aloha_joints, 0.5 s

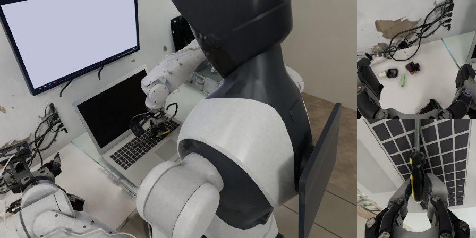R joints 27 -68 -41 -96 12 -5 58, 396 -113 30, 0 0 -100, 94 -33 0, 19. L joints 83 -84 -122 -127 52 -31 -64, 459 346 221, 93 -24 -28, -26 -97 -2, 120. Camera -137 415 786, 46 -58 -67, -78 -62 0
[1.448, -1.460, -2.129, -2.224, 0.901, -0.547, -1.115, 1.00, 0.475, -1.186, -0.712, -1.675, 0.213, -0.091, 1.020, 0.16]

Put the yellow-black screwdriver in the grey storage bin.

[1.448, -1.460, -2.129, -2.224, 0.901, -0.547, -1.115, 1.00, 0.540, -1.153, -0.697, -1.707, 0.246, -0.102, 1.067, 0.00]
